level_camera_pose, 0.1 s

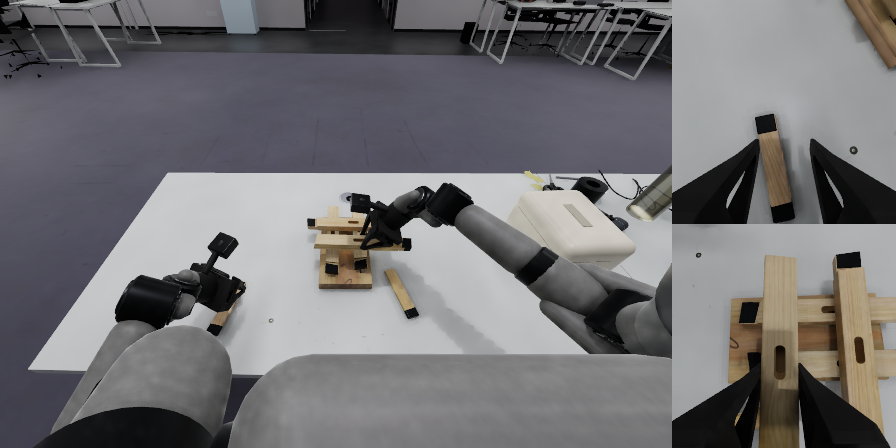R 74 518 436, -58 81 1, 3 1 100, 34. L -232 545 325, 24 82 52, 90 1 -43, 49. Base. Camera 613, 0 72 69, 100 0 0
R518629359442581501503501600034 L442636331524582552590501457049 B500500500

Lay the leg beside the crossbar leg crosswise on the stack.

R515629361442581501502500600020 L440638329522582553592501461050
